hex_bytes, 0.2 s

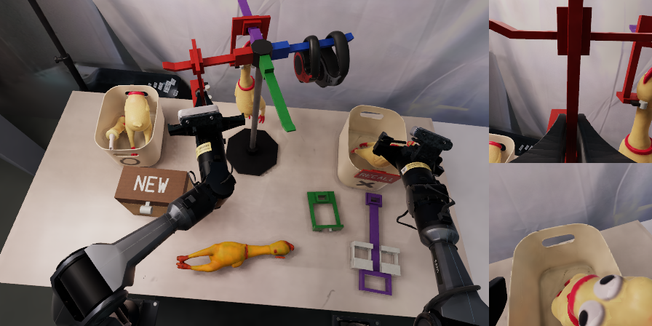R 420 634 370, 25 49 83, 93 13 -35, 99. L -82 521 417, -19 0 98, 98 0 19, 8. Camera 902, 2 90 44, 100 -2 0

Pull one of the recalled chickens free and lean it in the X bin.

7C77ED7D18047CD7D90087F9826803800800800FFF
